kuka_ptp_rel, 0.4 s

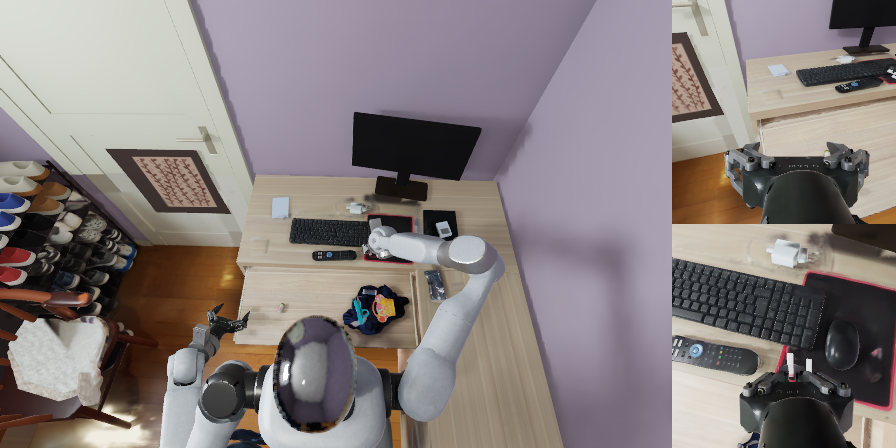R joints 39 63 -107 90 145 -22 30, 580 -150 131, 35 8 -93, 20 -98 -1, 9. L joints 128 -72 -75 -137 -28 31 30, 305 346 202, 80 -20 -57, -25 -97 -2, 102. Camera -100 -45 1422, 53 3 -85, 2 -100 -2

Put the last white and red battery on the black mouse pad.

R: PTP_REL {A1 -1.73, A2 0.42, A3 -0.30, A4 -1.21, A5 -0.64, A6 0.95, A7 -0.46}
R: GRIP(0.0)
L: GRIP(101.8)
